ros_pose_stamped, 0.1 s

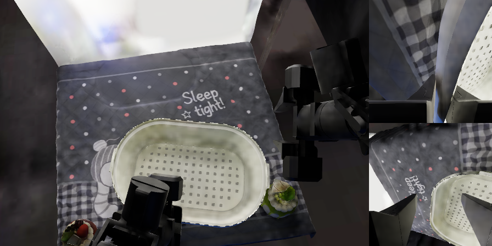R 406 -165 154, 42 22 -88, -90 21 -38, 53. L 297 43 37, 34 -43 -83, 86 -21 47, 3. Camera 168 53 691, 45 -8 -89, -17 -99 0
right_pose: {position: {x: 0.4057, y: -0.1649, z: 0.1540}, orientation: {x: -0.625, y: 0.741, z: -0.054, w: 0.239}}
right_gripper: {position: 0.0525}
left_pose: {position: {x: 0.2970, y: 0.0428, z: 0.0366}, orientation: {x: 0.778, y: 0.558, z: 0.015, w: 0.289}}
left_gripper: {position: 0.0035}

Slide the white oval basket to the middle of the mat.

right_pose: {position: {x: 0.4054, y: -0.1648, z: 0.1538}, orientation: {x: -0.625, y: 0.741, z: -0.053, w: 0.239}}
right_gripper: {position: 0.0523}
left_pose: {position: {x: 0.2970, y: 0.0428, z: 0.0366}, orientation: {x: 0.778, y: 0.557, z: 0.014, w: 0.290}}
left_gripper: {position: 0.0023}
